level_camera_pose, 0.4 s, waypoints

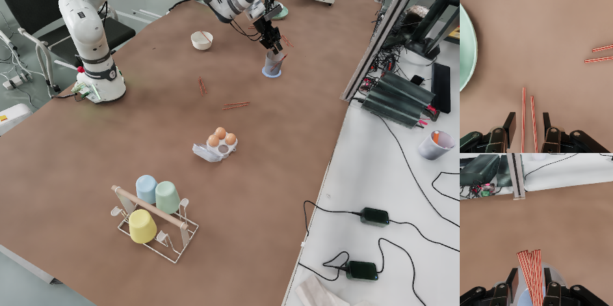R 279 743 1142, 62 65 -44, -59 0 -81, 36. L 273 811 1571, 0 100 0, 18 0 -98, 36. Camera 871, 5 82 58, 100 -6 0
R570686536562565456441500419036 L568703643500600500518500402036

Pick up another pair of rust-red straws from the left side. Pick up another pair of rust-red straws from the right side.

R551678528556576466454494411037 L568703643499600500518500402036
